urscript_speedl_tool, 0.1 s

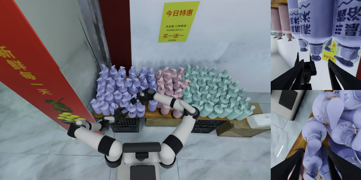R 53 1070 554, -7 100 -3, -51 -1 86, 47. L -79 1113 501, 73 18 66, -67 0 74, 48. Camera 1308, 0 85 53, 100 0 0

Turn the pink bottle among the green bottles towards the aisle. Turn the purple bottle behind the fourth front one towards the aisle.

speedl(in_tool([-0.170, -0.106, -0.036, 0.01, -0.18, 0.02]), a=5) # right
rq_move(116) # right
speedl(in_tool([-0.172, -0.063, 0.019, -0.07, 0.80, 0.02]), a=5) # left
rq_move(117) # left
